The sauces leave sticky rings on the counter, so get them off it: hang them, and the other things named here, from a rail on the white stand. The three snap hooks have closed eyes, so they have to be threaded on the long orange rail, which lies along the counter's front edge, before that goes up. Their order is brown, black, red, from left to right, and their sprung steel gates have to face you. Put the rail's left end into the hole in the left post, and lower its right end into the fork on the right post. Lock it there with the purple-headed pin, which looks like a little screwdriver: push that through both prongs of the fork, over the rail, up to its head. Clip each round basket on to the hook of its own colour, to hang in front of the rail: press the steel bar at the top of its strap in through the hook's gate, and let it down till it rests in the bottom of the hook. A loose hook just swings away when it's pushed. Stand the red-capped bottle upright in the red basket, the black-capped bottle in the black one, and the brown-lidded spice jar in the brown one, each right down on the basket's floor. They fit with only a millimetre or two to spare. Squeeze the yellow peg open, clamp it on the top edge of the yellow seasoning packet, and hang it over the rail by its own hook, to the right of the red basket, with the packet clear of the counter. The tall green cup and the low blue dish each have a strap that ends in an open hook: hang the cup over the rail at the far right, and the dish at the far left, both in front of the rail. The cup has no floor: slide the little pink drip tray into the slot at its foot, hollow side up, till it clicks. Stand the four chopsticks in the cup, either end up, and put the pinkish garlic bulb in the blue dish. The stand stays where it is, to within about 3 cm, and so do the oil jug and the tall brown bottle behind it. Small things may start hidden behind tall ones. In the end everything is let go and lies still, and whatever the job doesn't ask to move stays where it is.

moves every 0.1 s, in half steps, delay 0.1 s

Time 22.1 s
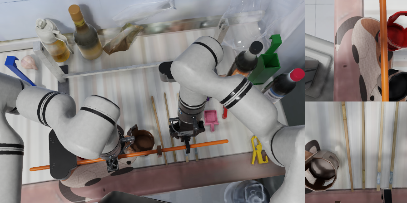C572 R520688285502598479599501514010e557613268 L476684272495600496486504599010e435618293

R469500495502498502518
R488498498502498502518
R498498500500500500514
hold
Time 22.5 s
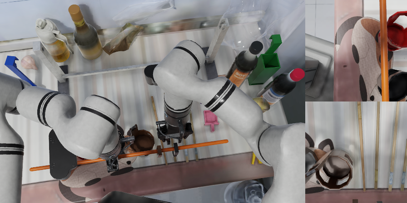C572 R516688284502598480599501514026e553613268 L476684272495600496486504599010e435618293

hold
hold
hold
hold
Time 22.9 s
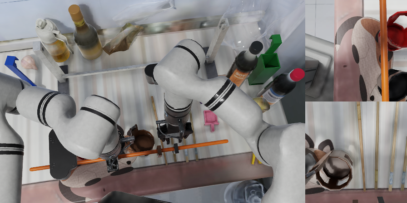C572 R516687284502598479599501514026e553613268 L476684272495600496486504599010e435618293

hold
hold
hold
hold
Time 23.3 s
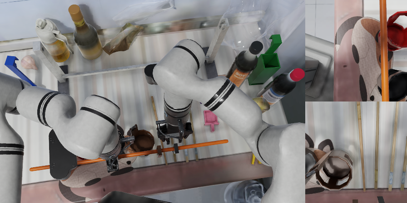C572 R516687284502598479599501514026e553613268 L476684272495600496486504599010e435618293

hold
hold
hold
hold
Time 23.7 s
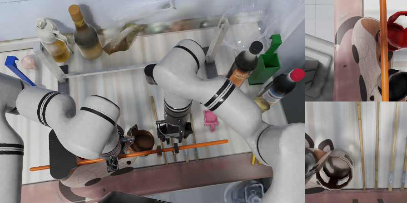C572 R516687284502598479599501514026e552612268 L476684272495600496486504599010e435618293

R501472506
R500446512
R529464528510504499500
R559496540520506497500
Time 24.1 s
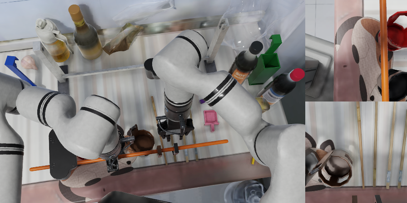C572 R517681286503598481599500514026e555610267 L476684272495600496486504599010e435618293

R588544545525510494500
R596576546527512492500
R605584551526516484500
R606576557527520478500
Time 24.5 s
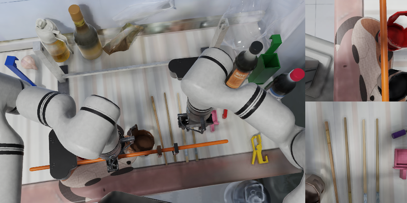C572 R535693296509600500599491506026e567613266 L476684272495600496486504599010e435618293

R599574556528522470500
R595574552525522464500
R566560539518516469500
R547544527511512478500
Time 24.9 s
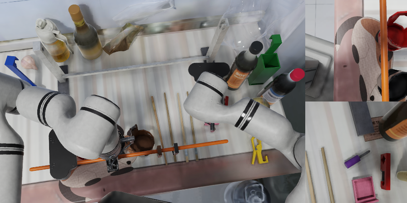C572 R555707307535593514593467486026e569619267 L476684272495600496486504599010e435618293

R522522513504506489500
R507508503
hold
hold
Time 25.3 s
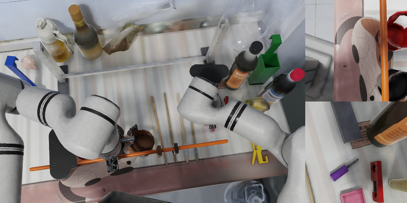C572 R557709309538591515592465484026e567622267 L476684272495600496486504599010e435618293

hold
R508516515
R516530528
R521544535
R522550539
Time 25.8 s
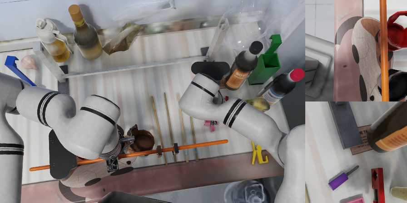C572 R560714314538591515592464484026e566625267 L476684272495600496486504599010e435618293

R520548525
R515544508
R510530499
R508516499
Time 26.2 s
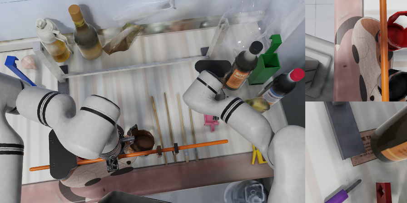C572 R563722317538591515592464484026e564629267 L476684272495600496486504599010e435618293

R504508501500498500475
R504504499500500500475
R502502498500500500486
R502502498498500500492
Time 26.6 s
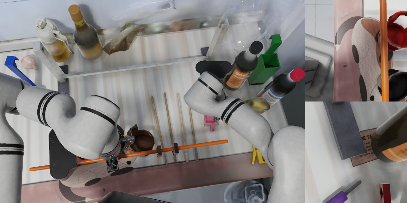C572 R563722318538591515592465484010e564630267 L476684272495600496486504599010e435618293

R502502498498500500492
R500502498500500500492
R497476496
R497450496498496502492
